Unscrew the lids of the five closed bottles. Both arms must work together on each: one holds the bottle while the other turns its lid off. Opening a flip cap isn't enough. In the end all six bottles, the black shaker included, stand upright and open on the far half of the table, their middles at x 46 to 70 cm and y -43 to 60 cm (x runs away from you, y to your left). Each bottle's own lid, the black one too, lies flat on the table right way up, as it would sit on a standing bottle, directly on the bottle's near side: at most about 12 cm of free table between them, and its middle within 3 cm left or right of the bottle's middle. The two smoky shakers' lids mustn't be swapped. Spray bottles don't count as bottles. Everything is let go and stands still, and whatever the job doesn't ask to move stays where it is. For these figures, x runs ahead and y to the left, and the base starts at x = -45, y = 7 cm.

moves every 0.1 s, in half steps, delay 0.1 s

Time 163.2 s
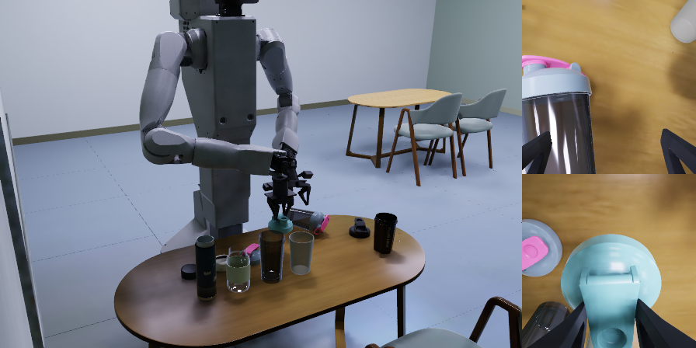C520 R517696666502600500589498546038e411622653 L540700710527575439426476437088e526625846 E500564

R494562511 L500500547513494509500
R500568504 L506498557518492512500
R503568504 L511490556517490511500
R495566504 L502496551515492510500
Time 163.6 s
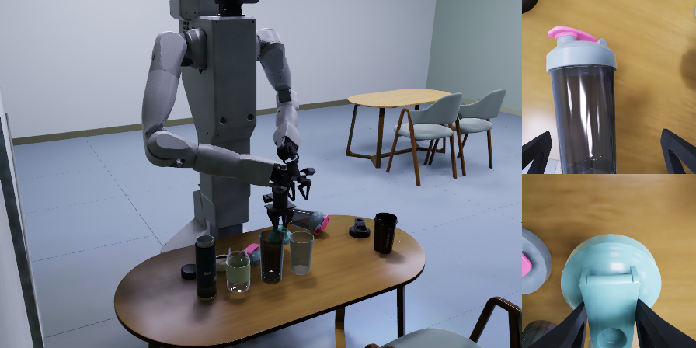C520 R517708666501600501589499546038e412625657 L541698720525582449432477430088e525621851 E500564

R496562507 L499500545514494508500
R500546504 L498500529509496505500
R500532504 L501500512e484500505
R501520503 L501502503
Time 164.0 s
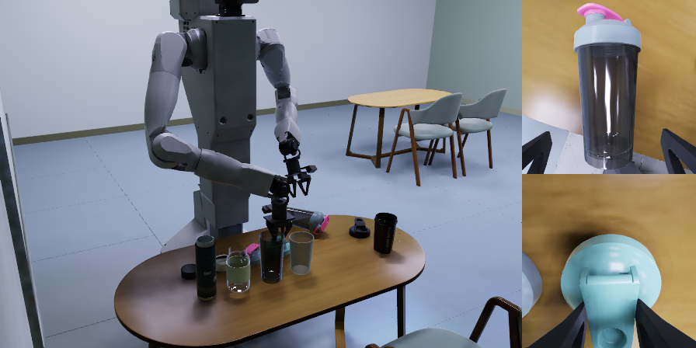C520 R516719667500600501589500546038e414628659 L541698727523587457436480426088e524618854 E500564

R501514503
R503508504
R499506502
R499506502500498500525
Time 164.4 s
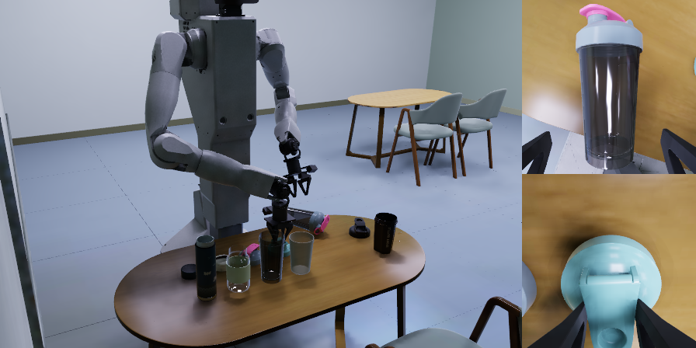C520 R517720667501600501589499546038e415628660 L541698727523587457436480426088e522618854 E500564

R499506502500498500525
R497506501499498502522
R499504502501498503505
hold
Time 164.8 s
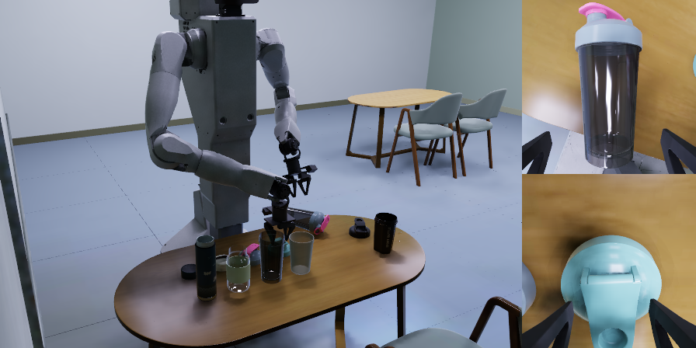C520 R516720667500600501588499547060e415628660 L541698727523587457436480426088e522618854 E500564

hold
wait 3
R498496499
R498490499
R500476500
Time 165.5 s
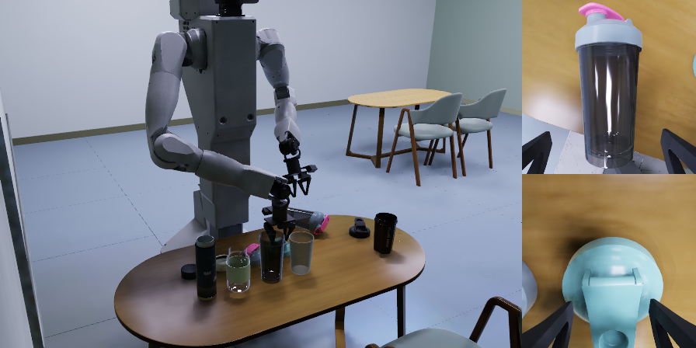C520 R516720668499600501588500547060e415628660 L541698727523587457436480426088e522618854 E500564

R501464498
R504468493
R502474492 Le487506500
R500478496 Le484506500
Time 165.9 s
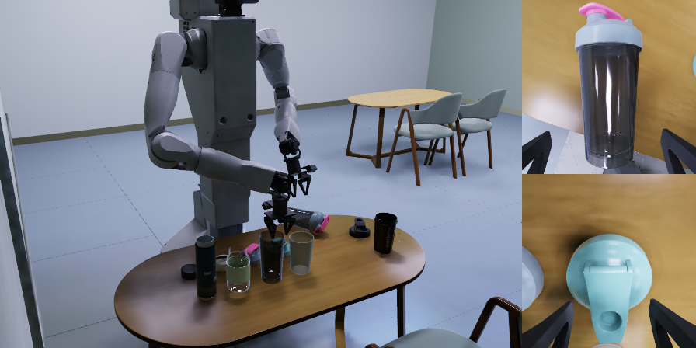C520 R516714668499600501588500548060e414627659 L541698727523587457436480426088e522618854 E500564

R497482496 L497504501
R502484496 L497504501
R503484495
R502488496
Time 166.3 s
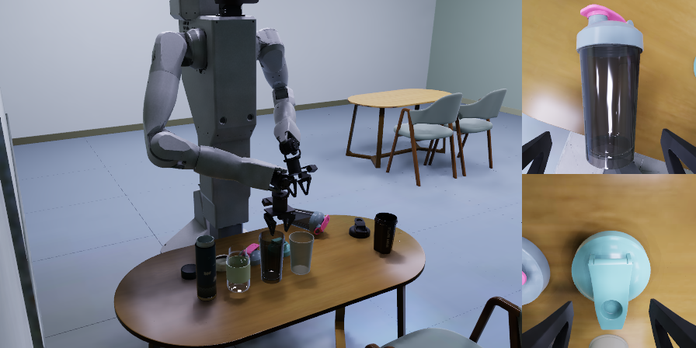C520 R516711668499600501588500548060e413626658 L542698727523587457436480425088e520619854 E500564

R500488496
R500488496
R500490496
R502496496
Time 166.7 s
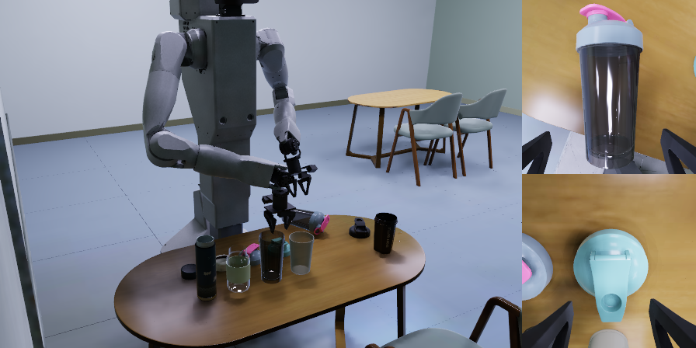C520 R516708668499600501588500548060e413626657 L542698727523587457436480426088e520619854 E500564

Le489506499
Le488506501
hold
hold
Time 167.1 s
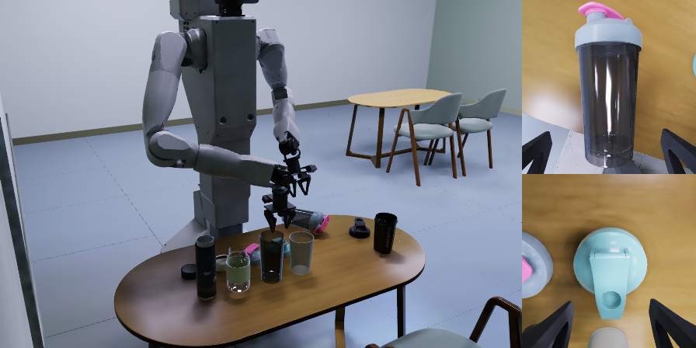C520 R516708668499600501588500548060e413626657 L541698727523587457436480426088e519619854 E500564

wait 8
L501508498503502504500
L501512498506502506500
L503524490511504513500
L504534484516506520500
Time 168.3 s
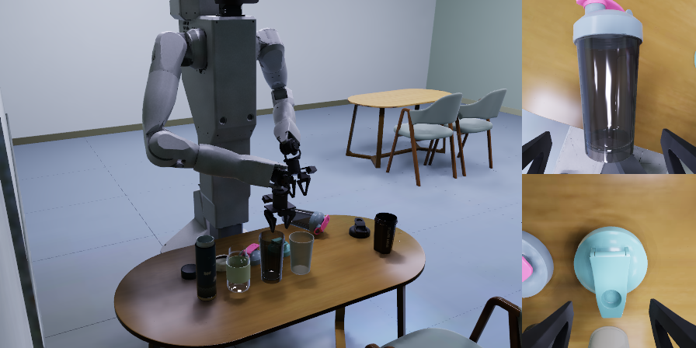C520 R516707668499600501588500548060e413625657 L540699728518590460436480426088e519620853 E500564

L510540476520508522500
L511544474522508523500e520554436
L508546472518506521500
L508546472516504517500
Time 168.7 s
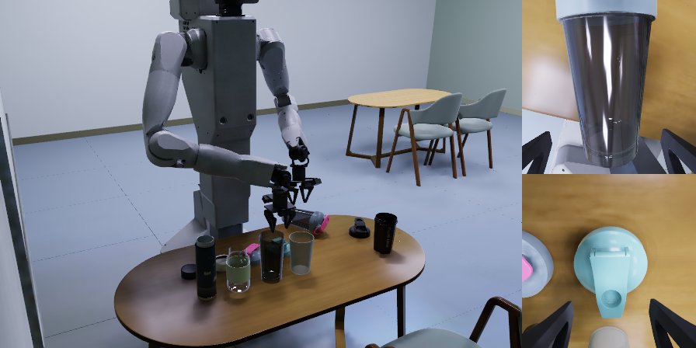C520 R516707668499600501588500548060e413625657 L540708726500596474435480427088e524627844 E500564

L505548478510502512500e554520458
L499552481503500506500e565508471
L508550489
L521548491
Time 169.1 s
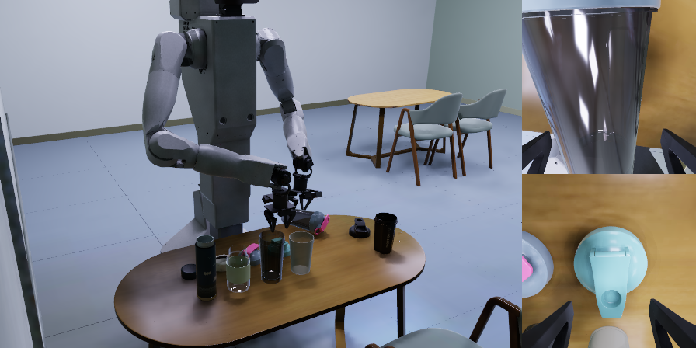C520 R516707668499600501588500548060e413625657 L539716721491597479435479427088e530632836 E500564

L505540491e530506482
L493532492e533502486
L504514493
L520504492
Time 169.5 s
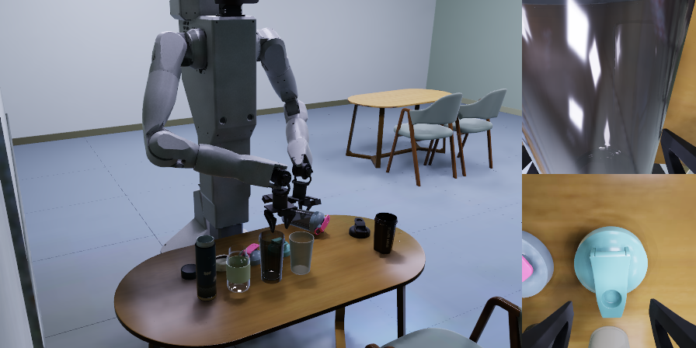C520 R516707668499600501588500548060e413625657 L538724721491598480435479427088e535632833 E500564

L508504498499500497460
L503506499500500500460e517498498
L500506500500500500460e517500498
L502504501501500498460
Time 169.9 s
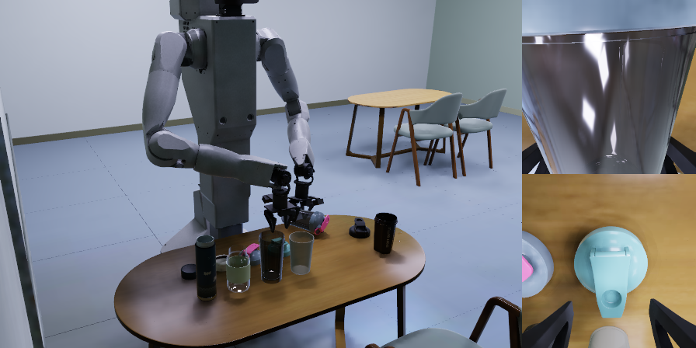C520 R516707668499600501588500548060e413625657 L540723720492598479435479427078e537632833 E500564

L503504499501500498460
L500504500
L500504500
L500504500
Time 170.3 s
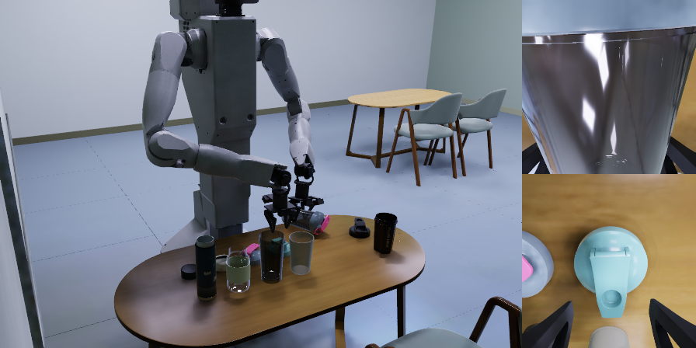C520 R516707668499600501588500548060e413625657 L540723720493598480434480427078e538632833 E500564

L500504500
L500504500
L500504500
R498502499498502499500 L500500500
R498500499 L500494500
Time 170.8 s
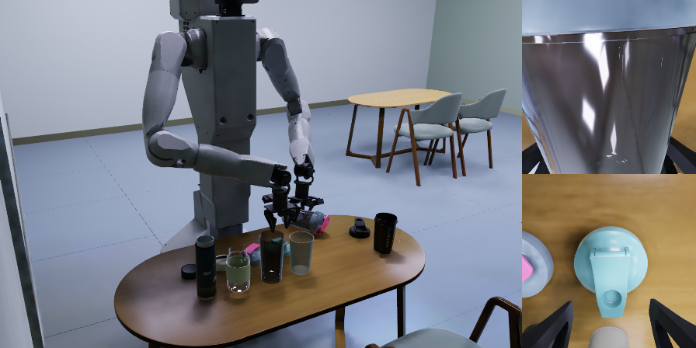C520 R516707668500600501588500547060e412625657 L540723720493598480434480427078e538631833 E500564

R495494497498508495500 L500480500
R491488495498514492500 L500468500e528486508
R485480490496522486500 L498456490497504501490e542482506
R478480495495526484500 L507454490496508498490
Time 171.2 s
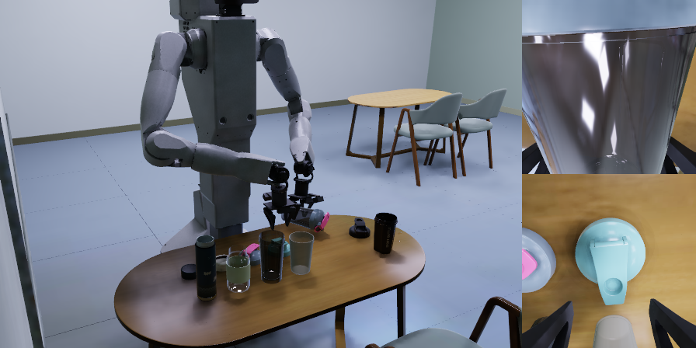C520 R516703666504600499592497540060e409625656 L539719720492598480435480427078e540630833 E500564

R474478498498528483500 L505454478491518495490
R472478497499528481500 L501456464487526495490
R476474494500530479500 L497460455485532494490e568480479
R474474493500530482500 L499462452484536492490e579478472
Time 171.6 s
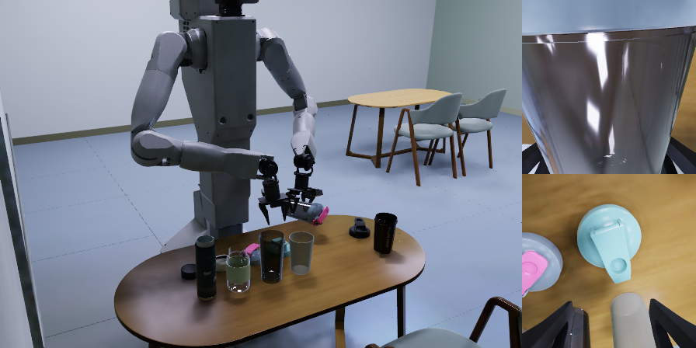C520 R513697664517598494597485521060e398625657 L538712716491597475426477437078e548627833 E500564

R473476495501528480500 L509458448482538488490
R477476497502526479500 L516456445481536485490
R472478497504526480500 L503460447483536489490
R473478495506528480500 L495462450485536490490e569476460
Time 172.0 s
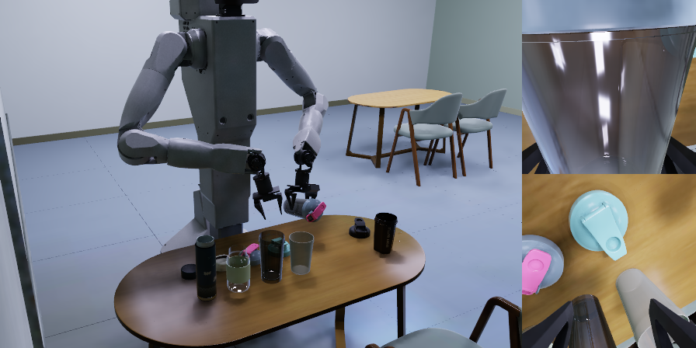C520 R510690661530595489595470501060e386624660 L538705707491594466411478461078e561623828 E500564

R475476496506528480500 L500460448482534486490e573472457
R476474498509526480500 L508454443479536484490
R475476500510524478500 L517454439480534482490
R472478497510524478500 L508458443482534483490
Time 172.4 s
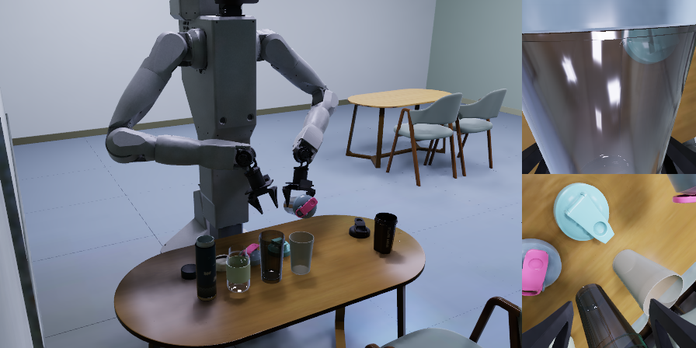C520 R507682659543589486587455481060e376624664 L536698698490590458402482486078e571618821 E500564

R471480496512524482500 L496460448482534486490e548480457
R473478499513524480500 L495460450482534486490e549476456
R476474498514524478500 L505454444480534482490
R475478500516522479500 L516450436477532479490
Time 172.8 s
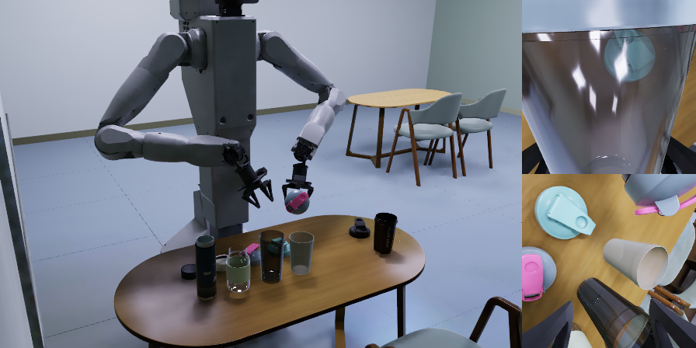C520 R503675656555582484574444463060e366622669 L533693690486587452401491512078e579615813 E500564

R473480499516522479500 L505452439478530482490
R474478498516522479500 L494458447482530483490
R472480501518520480500 L493460449482530483490
R474480502520518479500 L496456444480530482490e530484457
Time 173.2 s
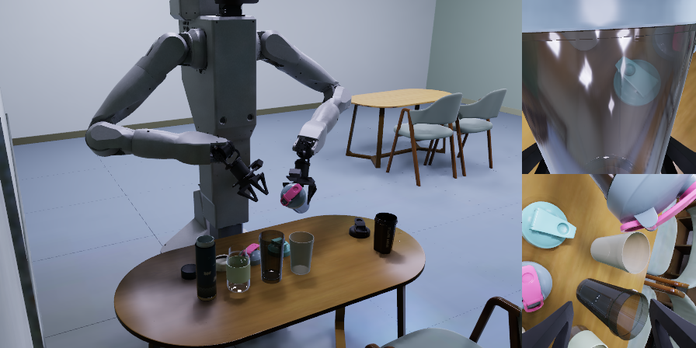C520 R499667654565574483557438446060e356621675 L533685680485581444406507534078e584612806 E500564

R475480500520518479500 L502454442479528480490e530482457
R476478498520516479500 L507452440478530477490
R477478501523514478500 L504454441477528479490
R477478501523514478500e464498542 L502456445479528480490
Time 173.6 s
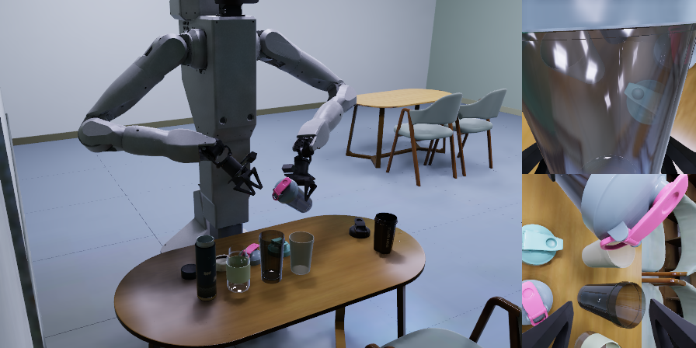C520 R496660652575564484538438431060e349619681 L532678670483576437418525552078e589609798 E500564

R477480501522514480500e467498541 L498460449480528478490
R478482504525512479500 L497458446478526477490
R478480507527510478500 L497458446478526477490
R477478497525512479500 L493456444480526478490
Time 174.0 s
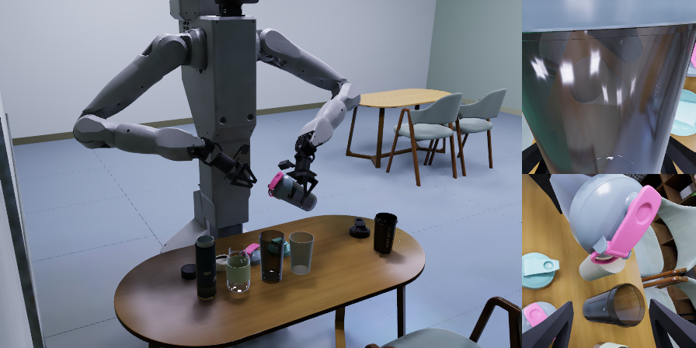C520 R492653651583554486521446418060e343617687 L532672661482570431435545562078e592607792 E500564

R477476497525510479500 L493456444478524477490
R479478500526508480500 L494454443477524479490
R479478498528508481500 L492458446478524477490
R479476498528508481500 L494458447479524475490
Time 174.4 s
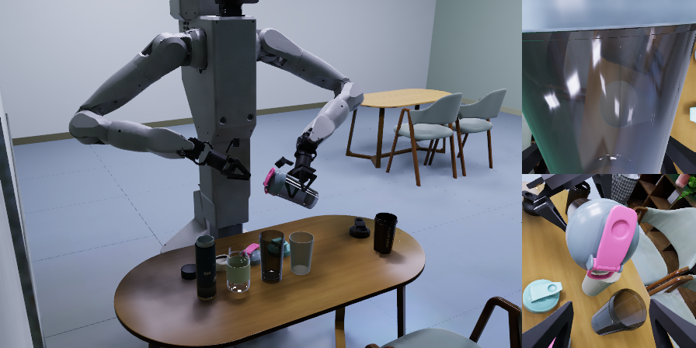C520 R488646648590542489507460408060e338615692 L531665652479563425456562565078e594605785 E500564

R480480499525506484500 L494460452480520478490
R484486500522504484500 L494462456481518481490
R488494501515502490500 L496474469486512488490
R492500502509500496500 L497484480492506494490
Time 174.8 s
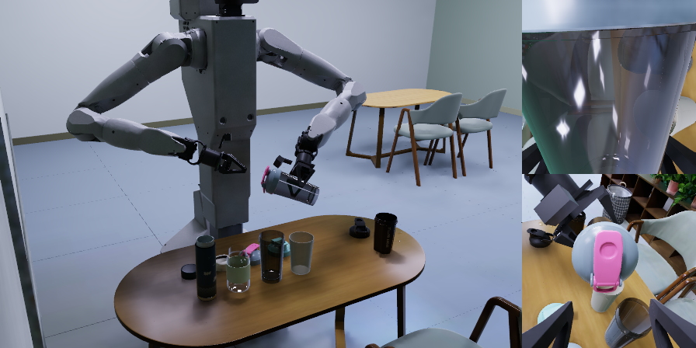C520 R485639647594532491499475403060e335613695 L530658644477556421476576561078e596604779 E500564

R496504503 L498494490
R497504501 L496496495
R499506502 L497496496
R499506502 L497494496
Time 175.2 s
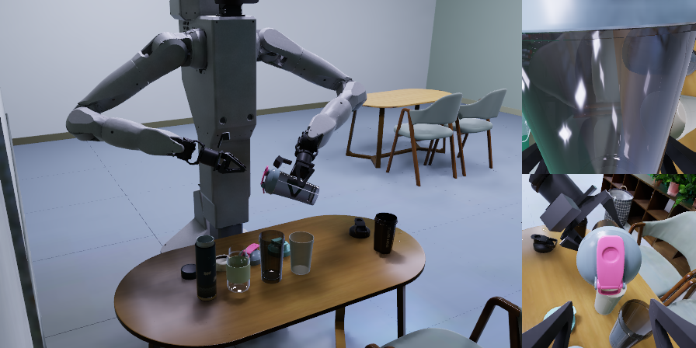C520 R485639647595531492499478402060e334613695 L530658642477556420478577560078e596603778 E500564

R499506502 L497494496
R499506502 L497494496
R499506502 L499496497
R499506502
R499506502
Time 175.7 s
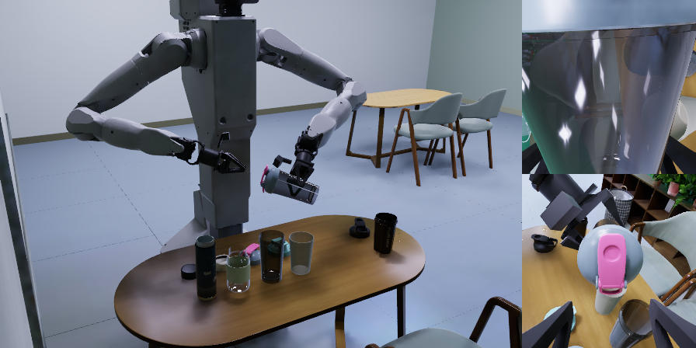C520 R485639648595531492499478402060e334613695 L529657642477555420478577560078e596603778 E500564

R499504502
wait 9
R505506498
R511506497503500499500
R525508495505502498500
R537510495
R547510493505502498500
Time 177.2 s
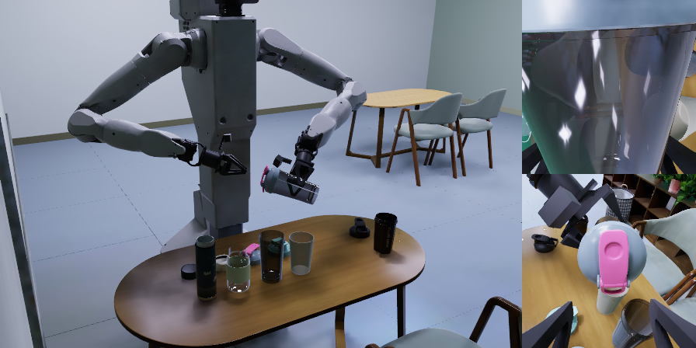C520 R487641648595531493499480402060e337615695 L529657642477555420478577560078e596603778 E500564

R549512490505502498500
R550510488
R548510491503500499500
R542508493
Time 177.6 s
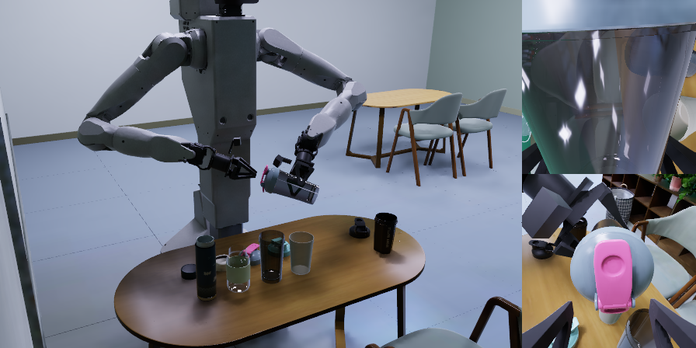C520 R495643647595531493498484401060e345623695 L529657642477555420478577560078e596603778 E500564

R538506493
R528506494
R520504497
R510504498
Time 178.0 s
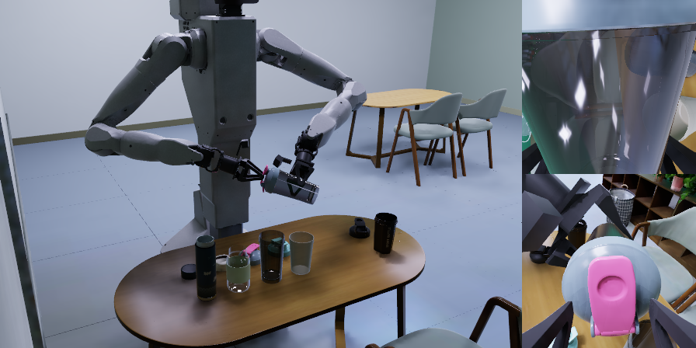C520 R501645646595531493498485401060e351627694 L529657642477555420478577560078e596603778 E500564

R505502498
R503502499500500500460
R503502499500500500460
R503502499500500500460
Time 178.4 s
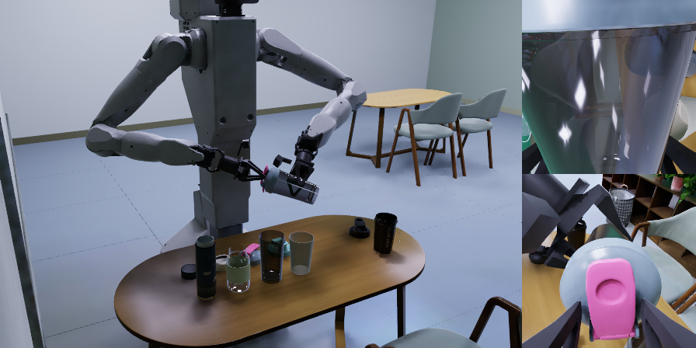C520 R502645646595531493497485401040e351628694 L529657642477555420478577560078e596603778 E500564

R503502499500500500468
R502502501500500500468
R502502501500500500468
hold
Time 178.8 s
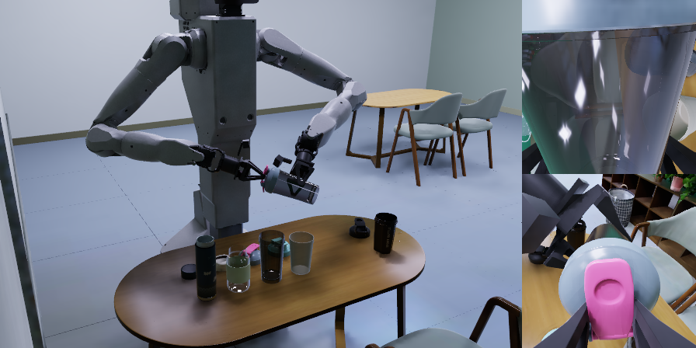C520 R502645646595531493497485401033e351628693 L529657642477555420478577560078e596603778 E500564

R500504500
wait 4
R500504500477494501490
R500504500455486503490
R499504502425474505490 L497504501
R497502496410470507490 L496502500
R496502498435478506490 L496502500
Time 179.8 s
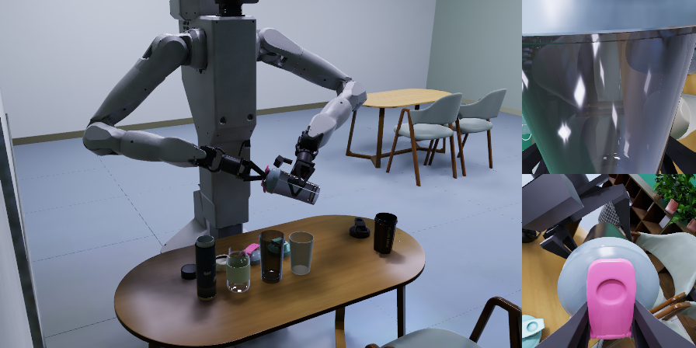C520 R503645646595530492509448415032e350625689 L530657642478555420479577559078e596603778 E500564

R497500496440480507490 L498502499
R497502496452484504490
R499502497442480503490
R497500496453484502490
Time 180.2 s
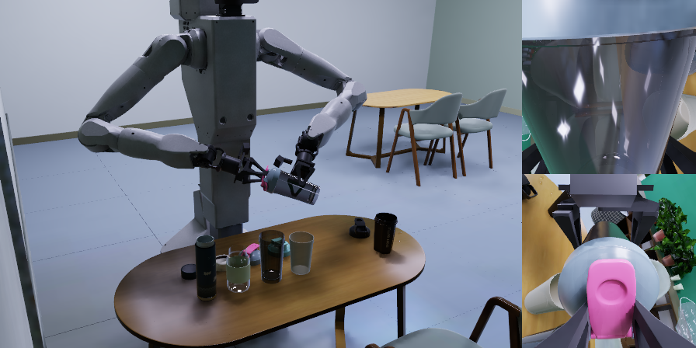C520 R503645646595530492522419446032e348620683 L530657642477555420478577560078e596603778 E500564

R497502496443482506490 L502504501
R497502496452484504490e497494489 L502504501
R497500496444482504490 L503504499
R497502496452486504490 L503504499
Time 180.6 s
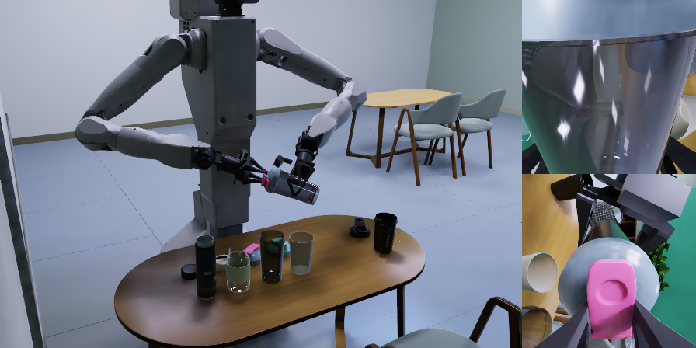C520 R503645646595530493529406484032e347617680 L530657642477555420478577560078e596603778 E500564

R500502496444482504490 L504506500
R498500495452484504490 L504506502
R498500495444482504490 L504506500
R498500495451484503490 L504506500
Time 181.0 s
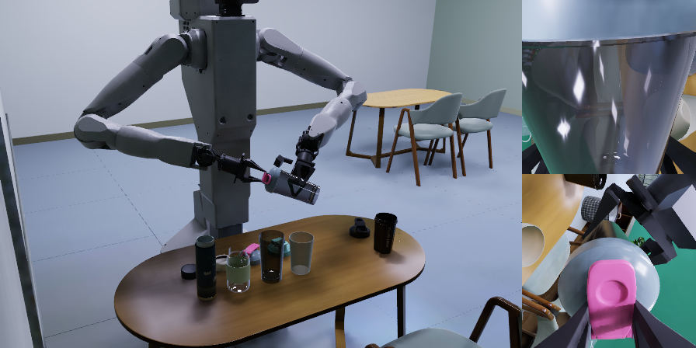C520 R503645647595530494531408523032e347615678 L530657642477555420479578559078e596603778 E500564

R498500495442482503490 L506506501
R498500495452486504490 L506508501
R498500495443482506490 L504508502
R499500493451484503490 L499506502
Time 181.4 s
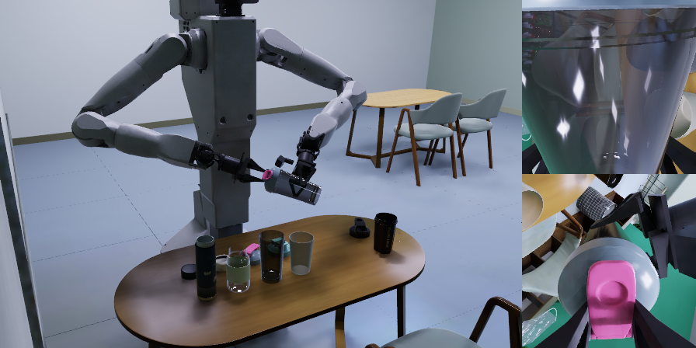C520 R502645647595530494528425560032e346612675 L531657642477555420479578559078e596603778 E500564

R499500493453486502490 L497504501
R499500493452486501490 L497504501
R496498495470492502490 L497504501
R492496494493498501490 L497504501
